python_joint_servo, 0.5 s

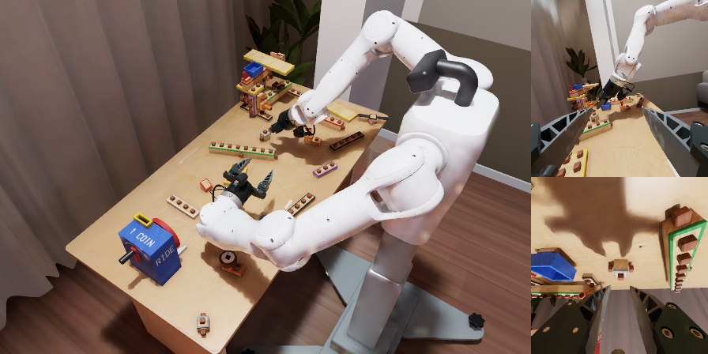R joints 11 -64 -59 -88 -34 18 32, 579 -209 77, 70 -9 -71, 13 99 0, 30. L joints 42 -53 -13 -50 -74 -42 -74, 454 62 153, 5 -100 8, -98 -6 -17, 77. Camera -79 816 1036, 39 -58 -71, -83 -56 0
right.servo_j([0.197, -1.113, -1.031, -1.542, -0.595, 0.318, 0.556])
right.gripper.move(0.030)
left.servo_j([0.739, -0.920, -0.219, -0.872, -1.299, -0.732, -1.290])
left.gripper.move(0.077)

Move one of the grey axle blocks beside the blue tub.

right.servo_j([0.110, -1.154, -1.014, -1.393, -0.582, 0.282, 0.504])
right.gripper.move(0.029)
